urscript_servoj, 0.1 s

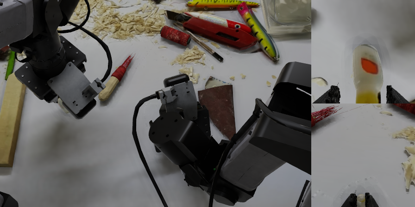R joints 62 99 16 47 38 25, 244 -26 14, 85 25 -47, 29 -96 2, 9. L joints -18 91 59 -58 0 113, 251 167 57, 0 1 -100, -74 68 0, 39. Camera -112 -1 739, 44 0 -90, -1 -100 0
servoj([1.0752, 1.7313, 0.2707, 0.8188, 0.6669, 0.4289]) # right
rq_move(230) # right
servoj([-0.3227, 1.5848, 1.0372, -1.0179, -0.0077, 1.9798]) # left
rq_move(149) # left

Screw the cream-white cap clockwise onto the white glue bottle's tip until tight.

servoj([1.0751, 1.7390, 0.2703, 0.8255, 0.6663, 0.4293]) # right
rq_move(242) # right
servoj([-0.3225, 1.5839, 1.0378, -1.0222, -0.0066, 1.9792]) # left
rq_move(147) # left
